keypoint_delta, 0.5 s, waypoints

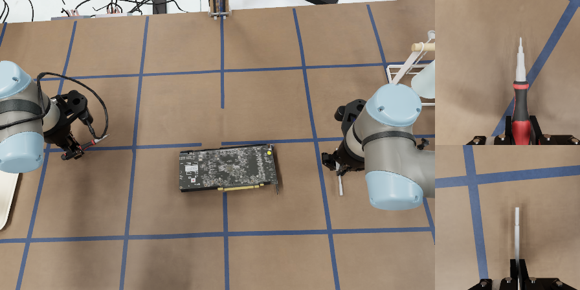R 268 782 282, 0 100 1, 100 0 -6, 5. L -410 783 353, 1 100 0, 52 0 -86, 20. Camera 810, -4 91 42, 100 5 0

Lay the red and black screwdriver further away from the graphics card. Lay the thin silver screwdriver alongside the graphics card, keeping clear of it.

R500514498475501501525501498 L498512500512501480489501518
